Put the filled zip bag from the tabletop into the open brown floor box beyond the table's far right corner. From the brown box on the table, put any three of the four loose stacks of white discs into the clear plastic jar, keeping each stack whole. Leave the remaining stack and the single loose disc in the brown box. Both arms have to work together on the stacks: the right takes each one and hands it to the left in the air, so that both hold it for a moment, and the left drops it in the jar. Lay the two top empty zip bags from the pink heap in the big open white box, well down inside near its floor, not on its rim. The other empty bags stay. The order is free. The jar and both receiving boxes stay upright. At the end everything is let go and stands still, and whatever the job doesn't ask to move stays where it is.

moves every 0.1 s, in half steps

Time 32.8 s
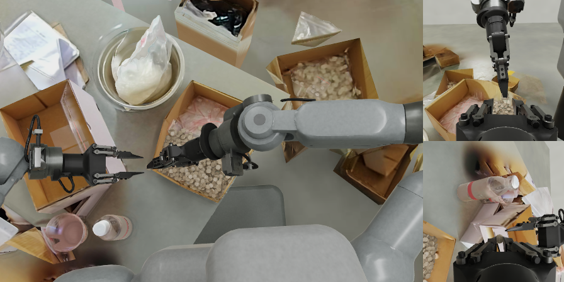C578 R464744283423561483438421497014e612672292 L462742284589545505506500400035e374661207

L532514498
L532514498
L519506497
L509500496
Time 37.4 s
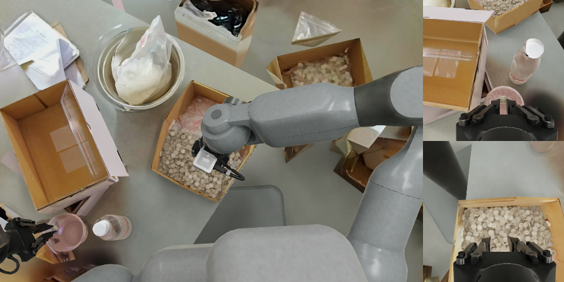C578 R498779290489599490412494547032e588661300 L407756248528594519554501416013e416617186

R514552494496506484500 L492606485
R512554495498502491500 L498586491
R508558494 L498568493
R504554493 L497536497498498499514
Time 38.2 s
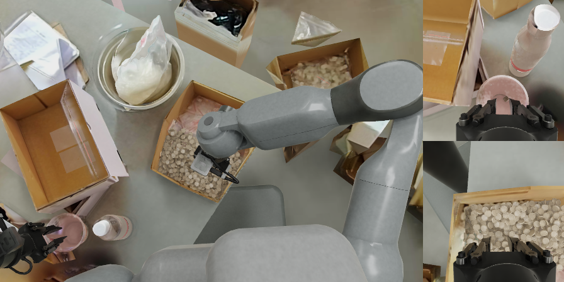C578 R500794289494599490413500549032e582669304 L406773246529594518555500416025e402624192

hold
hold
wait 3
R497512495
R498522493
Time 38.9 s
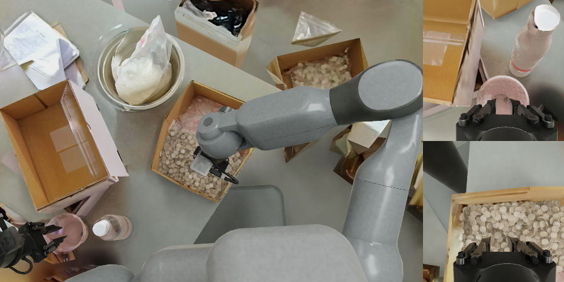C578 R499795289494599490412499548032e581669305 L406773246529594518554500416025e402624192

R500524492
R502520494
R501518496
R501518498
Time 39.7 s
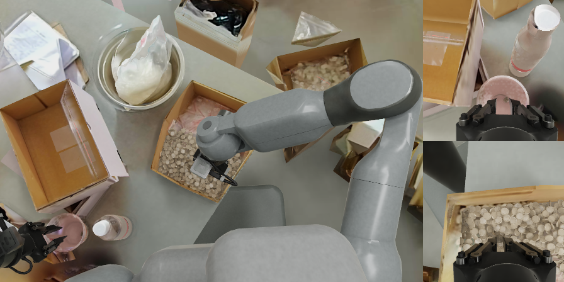C578 R499800288494599489412500548014e580673306 L406773246529594518554500416025e402624192

R501500498500500500495
R501500498500500500495
L502482501502502494510
L504464501503506490510
L496444505506508487507
L498428508506512485500
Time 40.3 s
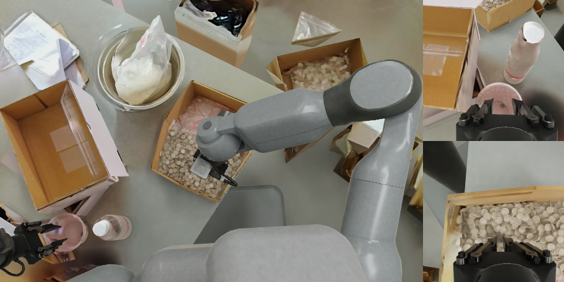C578 R499800288494599489412500548014e580672306 L409764246538591518549497413034e406622190

R500476500 L500414515507514481500
R498450499 L508406523511516476500
R482430503502496509490 L522414535511518474500
R470424504505490518490 L533424544511520474500
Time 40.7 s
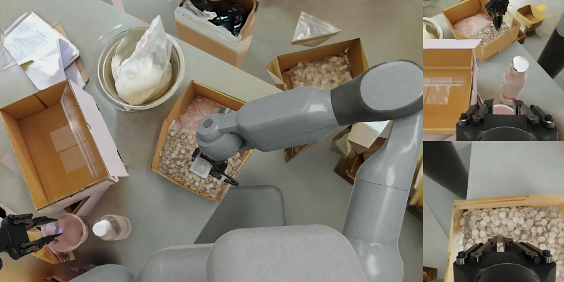C578 R497791287490599489411497546014e583668304 L414746250557581518537494407034e408622187

R452424499509484529490 L554446558512522472500e450548478
R437424497510480540490 L565464566512520472500e430566483
R431426494509478542490 L575474573512518472500
R433426496511478542490 L574482570511518476500
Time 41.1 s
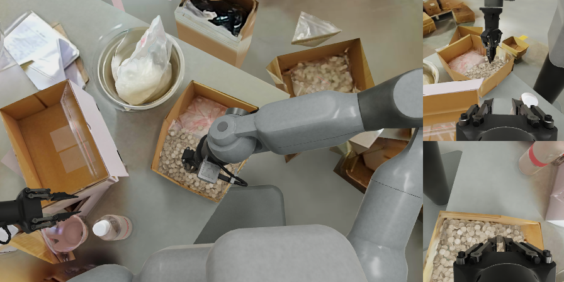C578 R484777285465593492410469531013e593666300 L428739263573567514523495403034e396633187

R435424495511476542490 L577488569509518475500
R439422494509478542490 L577488567509518475500e424582541
R444418499509478542490 L578490565509518474500e425594546
R451416499509478542490 L578490565509518474500
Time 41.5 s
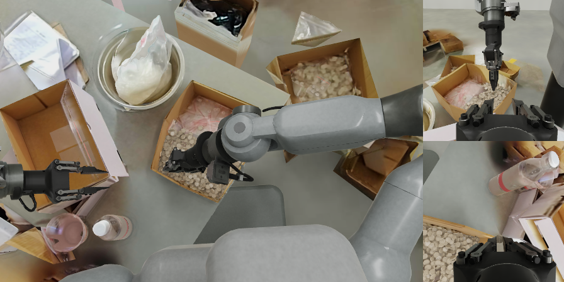C578 R471760284440579489420441512013e603667296 L444737277585551507510498400034e382648196

R463418500508480539490 L571500551505512481500
R469420500508480538490 L567508537505506489500
R480436505507486529490 L561518519
R488450507504490522490e529524485 L559522504
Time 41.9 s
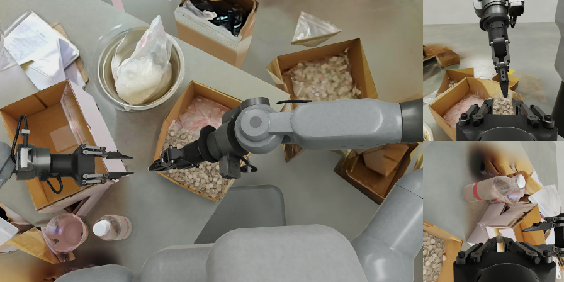C578 R465747282426565484434425499013e610670293 L456739283589546505506500400034e375661203

R493472509503496513490e519518493 L548518499
R497492510 L538514498
R500500506 L529512500
R501500504 L529512500
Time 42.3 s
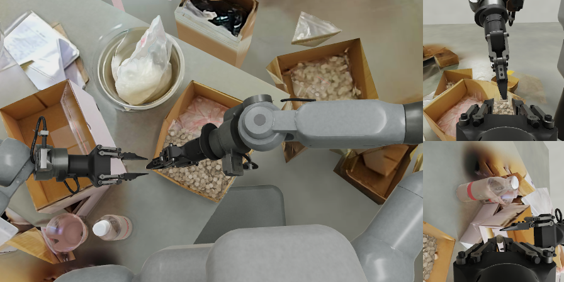C578 R464744283423561483439421497013e612673292 L464743283589546505506500400034e373666205

R501498504 L519506499
R501498504 L509500498
R501500504
R501500504
R501500504
R499498504
R499498504
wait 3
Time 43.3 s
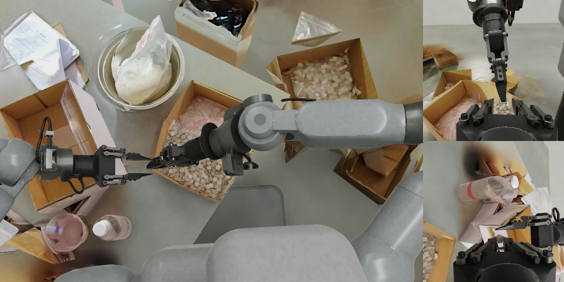C578 R464744283422561483439421497013e613673292 L466744283589545505505500400035e372668206

hold
hold
hold
L498502499500500500487
L496504499499500502487
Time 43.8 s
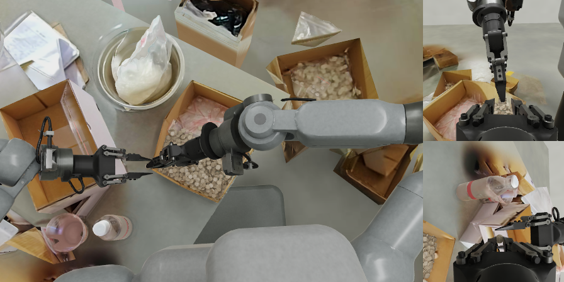C578 R464744283422561483439421497013e613673292 L466744283589545505505500400028e372668206

L496504499499500502476
L498502499500500500483
L498500499500500500491
L498500499500500500495
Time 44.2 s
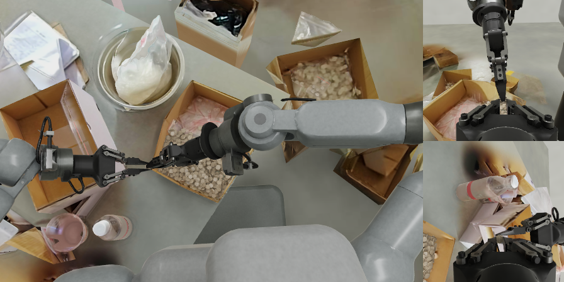C578 R464744283422561483439421497013e613673292 L466744283589545505505500400013e372668206

L498502499500500500495
L498502499500500500495
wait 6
R502500501500500500520
R500500500500500500520
R500500500500500500516
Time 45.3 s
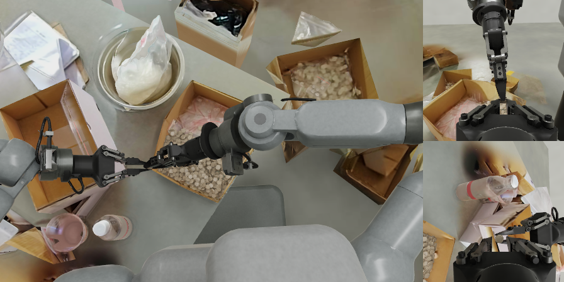C578 R464744283422561483439421497027e613673292 L465744283589545505505500400013e372668206

R500500500500500500505
hold
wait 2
R514492502
R526482505
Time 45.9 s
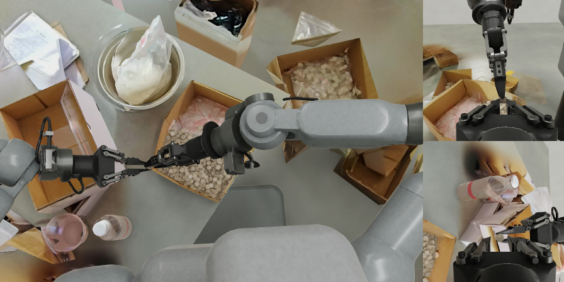C578 R465743284422561483439421497032e613673291 L465744283589545505505500400013e372668206

R541484509500504494500 L480492499
R549492509497506489500 L457486497
R549514509495512480500 L430484491498496506490
R547536511495518474500 L414484481497494510490
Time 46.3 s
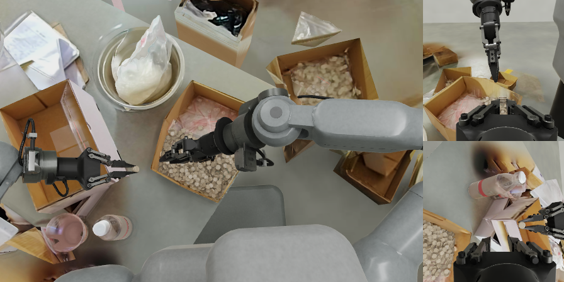C578 R475744287429569487430429504032e618669286 L456741281588547505506499400013e376658202

R545548502494516469500 L410490465494484523490
R544552500492516469500 L411498453489476532490
R541554501492516469500 L421498441488474536490
R542554499493516467500 L424500438488474536490e604392448
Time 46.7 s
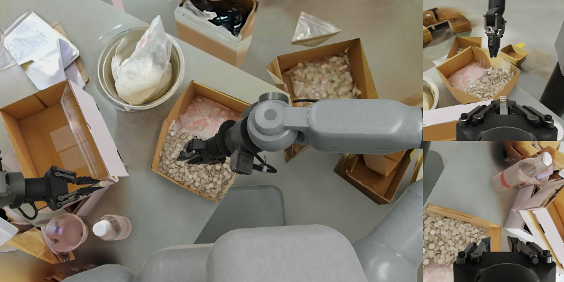C578 R485755288445583491417447518032e615664287 L437741271573567514523495403013e392636191

R543554501494516467500 L427500434488476536490e606408452
R542554505494514469500 L425500434488476536490
R543556503492516469500 L428504437488474536490
R542556505493518467500 L430508439489474534490
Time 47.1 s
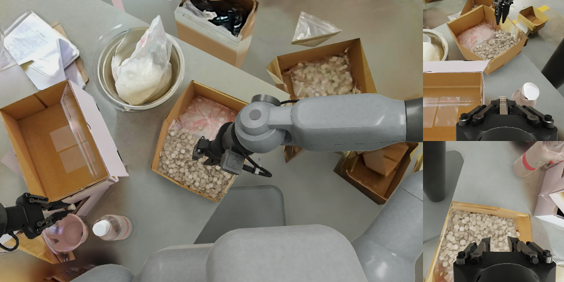C578 R493765290461592493411465530032e608661291 L422741260552583518539495408013e411621183

R543556503493516467500 L440520446489474534490
R540556505492516469500e448504529 L446530454489474534490
R537556502492516469500e446512531 L460564456492486521490
R534558499491514471500 L464594459496496507490
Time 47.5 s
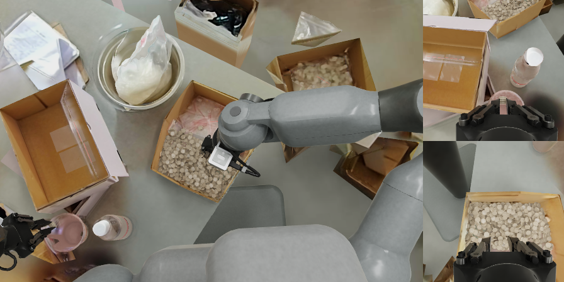C578 R503776292485598492411490544032e597661297 L408751249528594518553501415013e420616183

R523554498494510478500 L483608472
R517552498494508484500 L492606485
R512554495496504491500 L500586492
R512558495 L500566492
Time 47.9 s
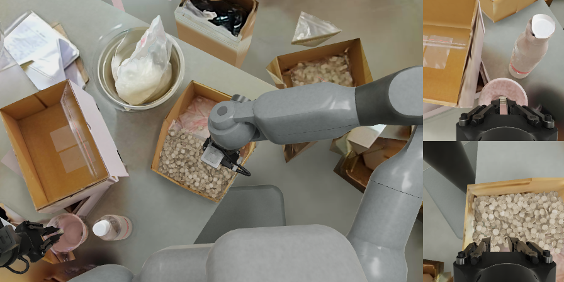C578 R506785292494599490413500549032e590664301 L407768246529594518554500416013e405623188

R506554493 L499534498500498500514
R504548495 L501512498501498498514
R500530494 L500502500500500500511
R502512494
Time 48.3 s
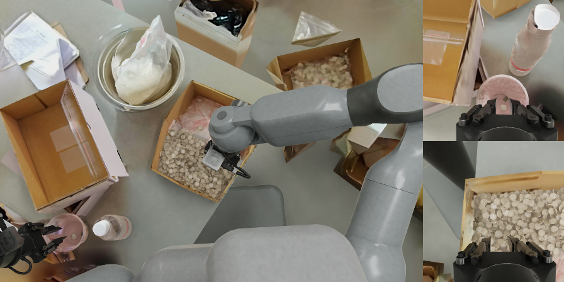C578 R507794292494599489413500549032e589669302 L406773246529594518555499416025e401626190

R499504498
hold
hold
hold
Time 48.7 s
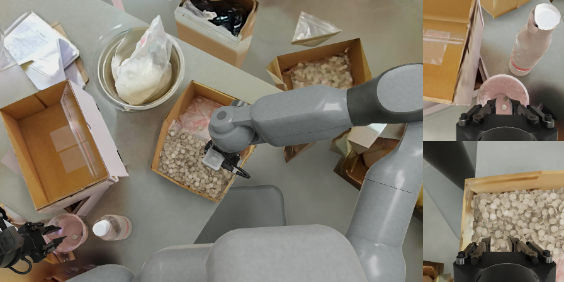C578 R507794292494599489413500549032e589669303 L406773246528594518554499416025e401626190

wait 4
R499510496
R500520494
R502524492
R501520496
